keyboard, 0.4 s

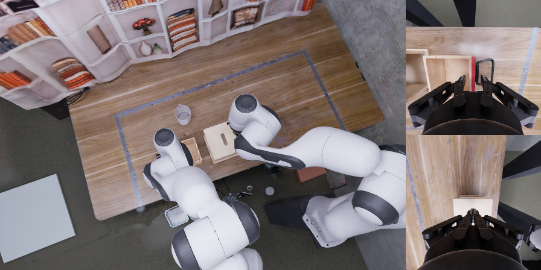R 140 1207 328, 1 100 -1, 35 -1 -94, 1. L -133 1305 239, 0 100 -2, -94 -1 -33, 40. Camera 1396, 0 97 25, 100 0 0

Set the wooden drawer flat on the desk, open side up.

R> x1 L> f2
